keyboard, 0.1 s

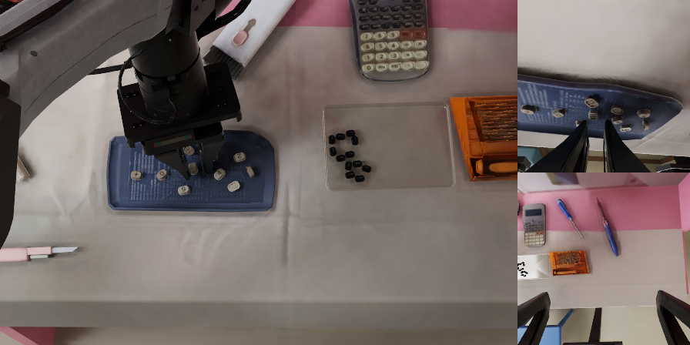R 360 532 281, 0 87 48, 100 2 -2, 98. L -84 810 299, 9 94 -33, 97 0 25, 17. Camera 835, -3 94 34, 100 3 0

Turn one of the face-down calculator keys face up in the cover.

L> f2 s1 x1
